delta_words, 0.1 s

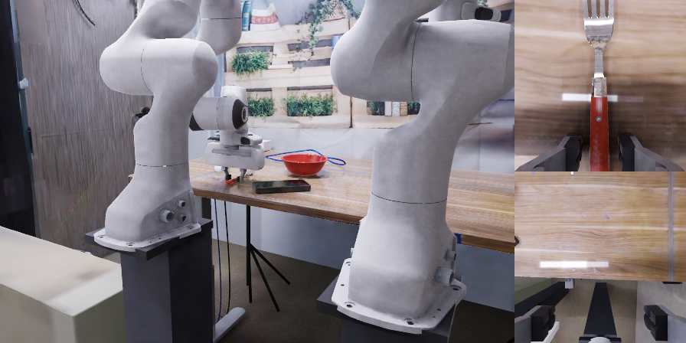R 399 -2 904, 0 100 3, 87 1 -49, 78. L -73 304 1293, -1 100 -1, 89 0 -46, 31. Camera 319, 0 21 98, 100 0 0

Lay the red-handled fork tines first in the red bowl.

R open 1 L down 1 away 1 tipaway 0 close 31
